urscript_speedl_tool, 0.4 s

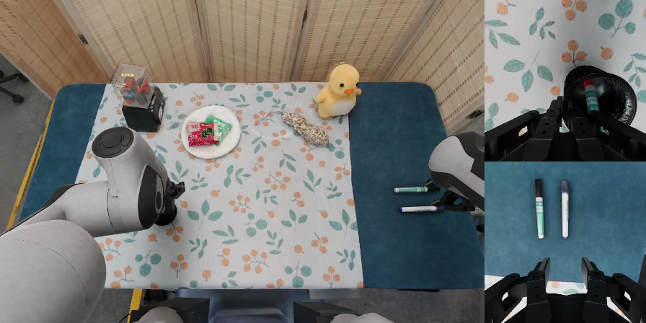R 475 675 205, 0 100 0, 3 0 -100, 40. L -213 733 205, 2 100 -3, -98 2 -20, 5. Camera 861, -1 92 40, 100 1 0

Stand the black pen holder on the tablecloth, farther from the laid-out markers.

speedl(in_tool([0.000, 0.000, 0.000, 0.00, 0.00, 0.00]), a=5) # right
rq_move(136) # right
speedl(in_tool([-0.007, 0.043, 0.032, 0.00, 0.01, 0.00]), a=5) # left
rq_move(255) # left
